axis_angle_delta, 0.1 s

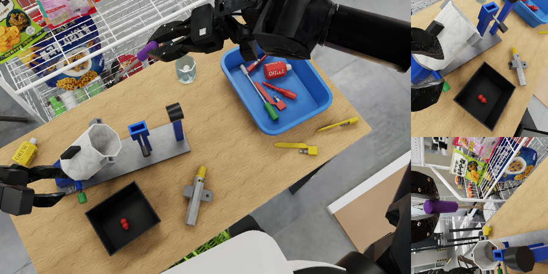R 596 -172 330, 49 73 -48, -83 56 0, 22. L 492 160 184, -9 -52 -85, -63 69 -35, 32. Camera 137 6 1077, 28 -19 -94, -57 -82 0

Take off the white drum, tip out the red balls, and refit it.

right gripper: 0.0
left position: 3.9 -0.3 1.4; rotation: -0.18 0.62 0.76 18.4; gripper: 3.2
